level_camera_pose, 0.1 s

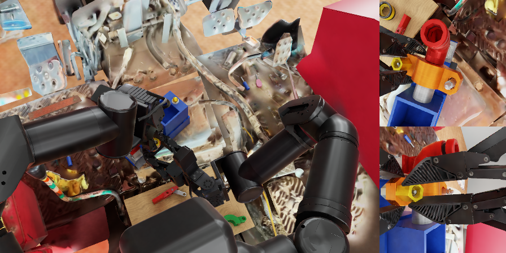R -112 1002 427, -67 31 67, 70 -1 71, 46. L -98 940 411, 8 100 4, 44 -7 90, 22. Camera 1167, 0 90 44, 100 0 0
R472751357433531567570499571046 L476735353508600504544493590022

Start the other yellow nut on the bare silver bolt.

R474750355433531567570499571045 L476735353508600504544493590000
